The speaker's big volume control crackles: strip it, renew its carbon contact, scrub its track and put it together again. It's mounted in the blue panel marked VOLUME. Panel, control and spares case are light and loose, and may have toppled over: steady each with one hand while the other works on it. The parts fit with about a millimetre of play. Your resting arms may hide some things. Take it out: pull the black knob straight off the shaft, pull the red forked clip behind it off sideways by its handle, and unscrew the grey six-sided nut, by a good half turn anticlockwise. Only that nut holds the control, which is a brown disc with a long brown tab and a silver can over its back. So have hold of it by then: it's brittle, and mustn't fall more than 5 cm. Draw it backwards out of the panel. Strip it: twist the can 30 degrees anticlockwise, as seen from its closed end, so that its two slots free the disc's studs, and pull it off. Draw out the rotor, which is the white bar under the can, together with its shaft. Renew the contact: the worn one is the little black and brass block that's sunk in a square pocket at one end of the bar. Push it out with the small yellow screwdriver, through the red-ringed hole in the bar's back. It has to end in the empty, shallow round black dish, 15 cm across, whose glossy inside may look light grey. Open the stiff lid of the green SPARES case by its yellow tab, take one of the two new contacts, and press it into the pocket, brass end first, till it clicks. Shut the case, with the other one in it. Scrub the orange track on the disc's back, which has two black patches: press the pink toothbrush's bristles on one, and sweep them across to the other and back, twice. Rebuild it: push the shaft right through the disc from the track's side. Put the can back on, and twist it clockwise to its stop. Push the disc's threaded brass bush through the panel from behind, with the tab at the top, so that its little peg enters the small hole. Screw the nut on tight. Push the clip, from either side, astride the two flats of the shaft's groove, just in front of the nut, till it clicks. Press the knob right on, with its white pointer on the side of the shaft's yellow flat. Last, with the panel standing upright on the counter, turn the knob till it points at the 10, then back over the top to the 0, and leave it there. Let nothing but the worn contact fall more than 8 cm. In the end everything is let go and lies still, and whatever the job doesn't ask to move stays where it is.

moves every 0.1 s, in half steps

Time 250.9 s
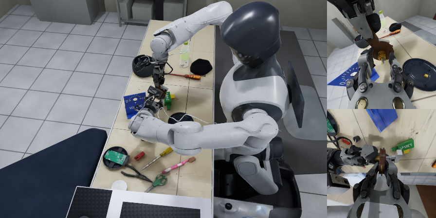C549 R495721482491599491531511594015e569641525 L495734478536514592589526462041e525681373

L483496450
L473490437
L475490439
L473504437494500508540
L472516433488500514540
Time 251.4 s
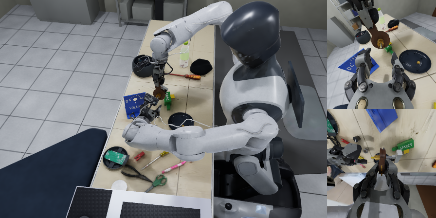C549 R495721482491599491531511594015e569641525 L490734463536518592587528460063e526680367

L477510453490498510540
L479514454487500512523
L477524444484504518511
L475522444485502517500e506498480
L475524444483502517500e506498480
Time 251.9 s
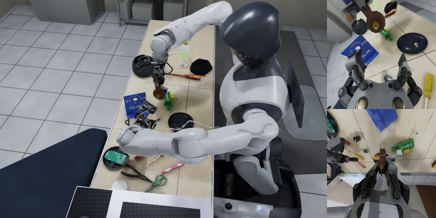C549 R495721482491599491531511594015e569641525 L485740449534536587582533454095e528678363

L473524443483502519500
L474520447485502517500
L476522446484504515500
L475526441483504517500
L476522446484504515500
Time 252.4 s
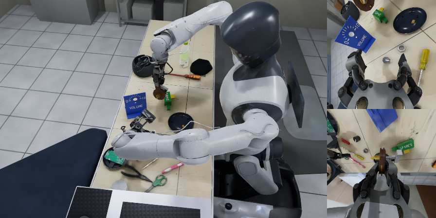C549 R495721482491599491531511594015e569641525 L479746435531554579575537445095e529676362

L477520444483506517500
L475522439481506518500
L477518447484506515500e503502492
L477518447484506515500e503504492
L473516443483506517500
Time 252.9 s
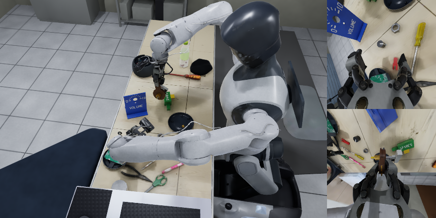C549 R495721482491599491531511594015e569641525 L473752420526570566565538434095e529675361

L477514447484506512500
L479512446483508514500
L476516440480510516500
L479512449483506514500
L479510449483508511500
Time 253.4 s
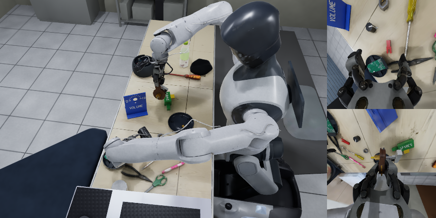C549 R495721482491599491531511594015e569641525 L467756406520583552556534424095e529674361

L475510439480510514500
L477508447481508512500
L477506447481508512500
L475504441480512514500
L477504447483510511500
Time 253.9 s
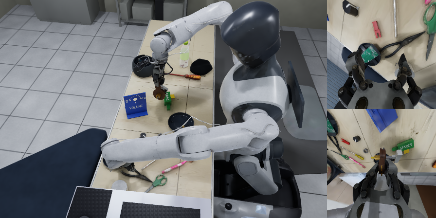C549 R495721482491599491531511594015e569641525 L461758391514593535545525414095e529673363

L479504449481508509500
L476504440477512511500
L480504447481510509500
L480504447481508509500e500504497
L477504444480510511500
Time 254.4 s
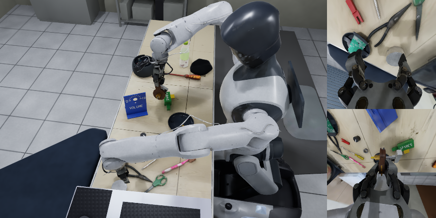C549 R495721482491599491531511594015e569641525 L455759377507599515535512407095e528673365

L480502453484510510500
L491502473490506504500
L492502477491504503500
L491504476491506503500
L491504473491504503500
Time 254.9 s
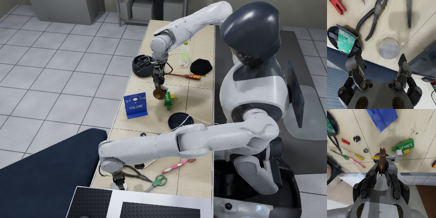C549 R495721482491599491531511594015e569641525 L452759369503600506529504405095e528674365

L493504479491504503500
L495502483494504503500
L495502489496502501500
L495502489496502501500
L497502489496504501500
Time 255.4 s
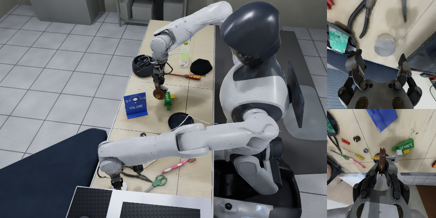C549 R495721482491599491531511594015e569641525 L450760365501600500527500404095e528674366

L497502489496502501500
L497502489496502501500
L499500493
L500500500
hold
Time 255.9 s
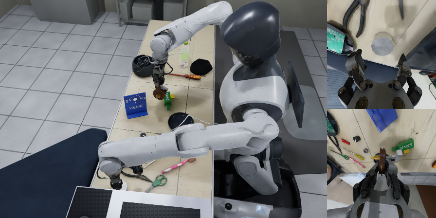C549 R495721482491599491531511594015e569641525 L450760364500600498526498403095e528675366

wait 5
L501520499500498497500
L503536497500496497500
L506540500
L501532501
L500524503
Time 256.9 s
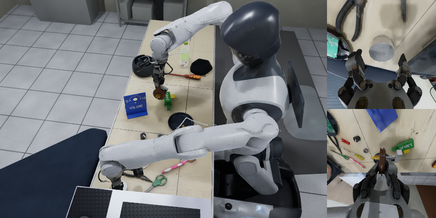C549 R495721482491599491531511594015e569641525 L450767363502600498527497404095e527679367

L500520503501498499500
L500516503
L501514501
L500512503
L500512503
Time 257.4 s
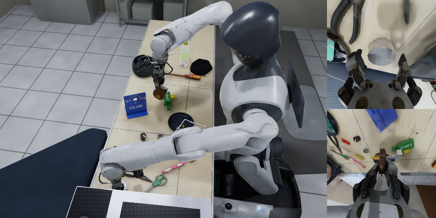C549 R495721482491599491531511594015e569641525 L450771363502600498528497404095e526682367

L500512503
L500512503
L500508503
hold
L499500501501500501460
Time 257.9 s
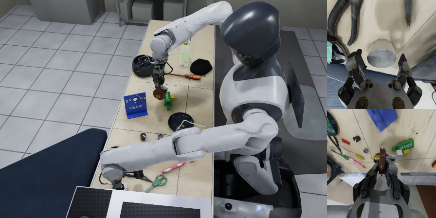C549 R495721482491599491531511594015e569641525 L450772363502600498528497404089e526683367

L500500503501500501460
L501500501501500499460
L500500500501498499460
L499500501500498500460
L500500503501500501460
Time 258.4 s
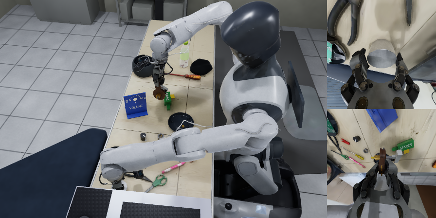C549 R495721482491599491531511594015e569641525 L450773363502600498528497404078e526683367

hold
hold
hold
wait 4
R499504476494488508490 L500472500
R497508453490476515490 L501446501
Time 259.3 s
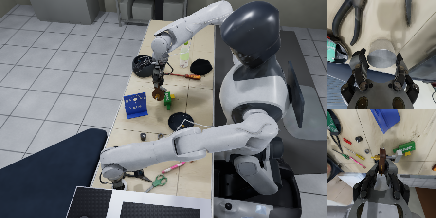C549 R494721479487598488525515596015e569641526 L451769364502600499528498404078e527680366

R503510442487472515490 L514434509506488503490
R503512445487472518490 L531440518511478503490
R503514445488472520490 L543446528518474502490
R504514444490472518490 L546450534520474503490
R505510468494484511490 L528470521513486502490
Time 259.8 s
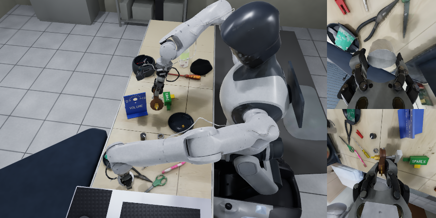C549 R494723465475593474499526596015e569643530 L459757369500599510546509412078e536664355

R505508468494484511490 L528468523513484502490
R500510453492476518490 L540460528517474500490
R504510466494484511490 L528468521513484502490
R505510470494486511490e491516514 L525466520513486502490
R498508458494480520490 L537456528517478500490
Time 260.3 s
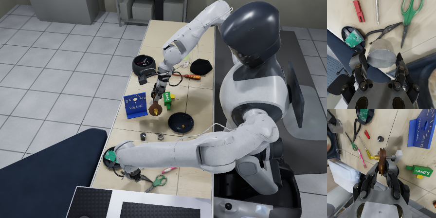C549 R493725457466587465480530593015e568645532 L468749374497598522561519423078e545659345

R507510463495484513490 L528462523514484500490
R507510466495484513490 L528460523513486499490
R501508458494480520490 L535452525517480498490
R504510463495484515490 L528456521514484500490
R505512465497486514490 L528454521513484499490e539478485
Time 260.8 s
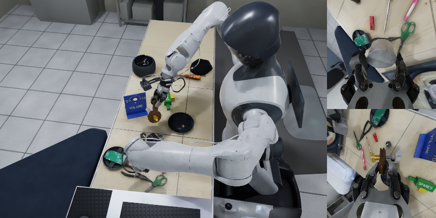C549 R493726448459580456463529588015e566647533 L476739379494594534573527437078e555657336

R502510459495484518490 L533446526516480496490e544472486
R507510461497484514490e483518502 L529450516511484497490
R507512463498484516490e483520502 L529450516514484498490
R502508459495484518490 L533444521516482496490
R505510462497486517490 L532442522516484496490e545472495
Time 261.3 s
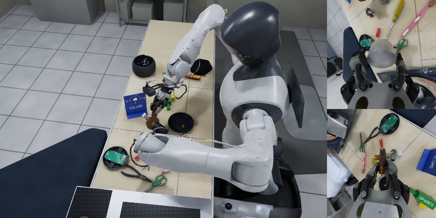C549 R492728439453571448447524581015e562650532 L485726385492589545583531454078e566654331

R505510462498486518490 L531442521516484496490e544456508
R505512459497484520490 L532442514511482495490
R505512462498486518490 L531442515511484495490
R506512478516470529490 L531442521514484495490
R506508492534452542490e505484479 L533442521514482495490
